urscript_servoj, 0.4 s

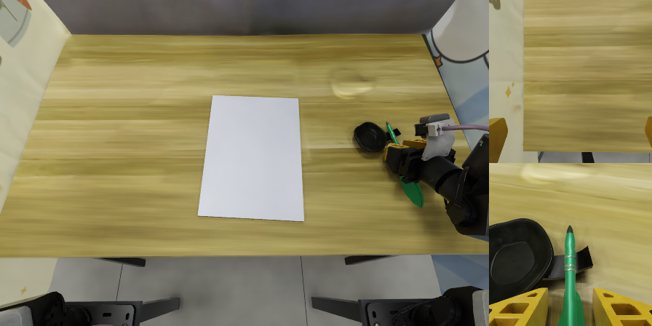R joints -18 95 16 42 -25 -18, 338 -331 23, 83 19 -53, 22 -97 0, 29. L joints 14 76 99 -84 5 13, 273 351 317, 49 3 -87, 1 -100 -3, 94. Camera 62 14 539, 42 -1 -91, -1 -100 1
servoj([-0.3102, 1.6574, 0.2846, 0.7410, -0.4341, -0.3125]) # right
rq_move(175) # right
servoj([0.2382, 1.3327, 1.7263, -1.4589, 0.0960, 0.2191]) # left
rq_move(0) # left

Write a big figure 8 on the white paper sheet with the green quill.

servoj([-0.3096, 1.6558, 0.2871, 0.7315, -0.4208, -0.3128]) # right
rq_move(178) # right
